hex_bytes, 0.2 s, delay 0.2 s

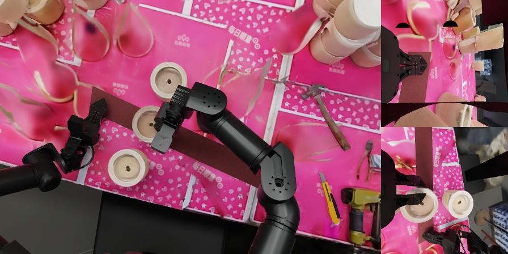R -85 1226 37, -17 95 -26, -90 -5 43, 21. L -318 1332 142, 22 61 76, 96 0 -27, 0. Camera 1352, 0 100 4, 100 0 0

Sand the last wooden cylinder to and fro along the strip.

80076B8177E88107F6FFF800800800800800800FFF
